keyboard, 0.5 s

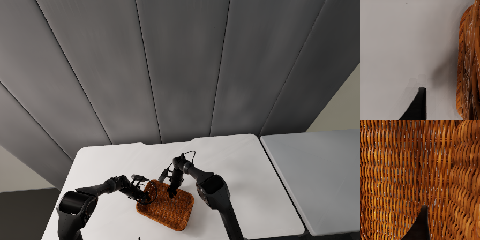R -47 962 387, -19 95 -25, 37 30 88, 69. L -216 966 350, 35 94 3, 88 -32 -35, 71. Camera 1009, -1 71 71, 100 1 0

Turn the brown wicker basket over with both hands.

R> a1 L> x1
